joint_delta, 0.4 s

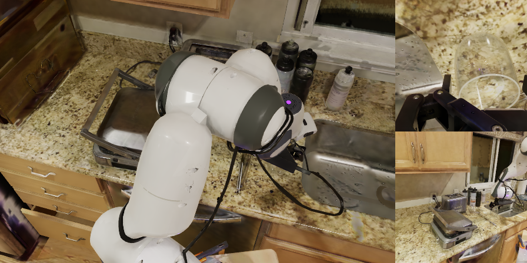R joints -44 25 0 -132 14 174 -19, 415 -425 88, 23 -18 -96, 62 78 0, 88. Camera -251 -59 1046, 64 -8 -77, -13 -99 0

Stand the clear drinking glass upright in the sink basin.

R497520504512502510498499
